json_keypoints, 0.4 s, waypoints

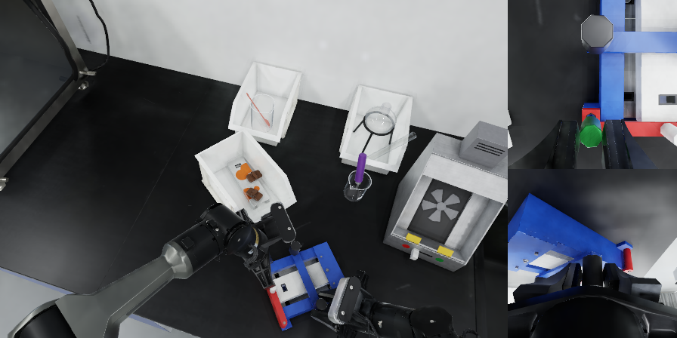R 339 -103 66, 10 71 -70, -99 13 0, 22. L 400 38 89, 21 -27 -94, -80 -60 0, 13. Camera 171 -8 790, 51 16 -84, 30 -95 1
{"right": {"points": [327.6, -187.6, 150.2, 359.9, -105.5, 66.2, 318.2, -100.0, 66.1]}, "left": {"points": [375.5, 70.5, 202.1, 387.1, 27.7, 89.3, 413.5, 47.7, 89.3]}}

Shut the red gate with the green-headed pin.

{"right": {"points": [327.7, -187.7, 150.2, 349.0, -104.1, 66.2, 329.2, -101.5, 66.1]}, "left": {"points": [377.3, 70.0, 182.7, 393.8, 31.4, 69.9, 409.7, 43.6, 69.8]}}
